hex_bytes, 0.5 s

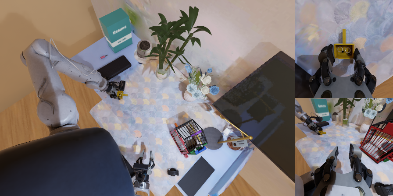R 1 847 15, 16 9 98, 99 -5 -16, 34. L -210 1004 419, 50 87 -3, -7 1 -100, 61. Camera 1020, 0 93 36, 100 0 0

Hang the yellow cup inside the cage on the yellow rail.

8057FE8027E57E97ECB7D8FC82D6A27DE80583DA0A
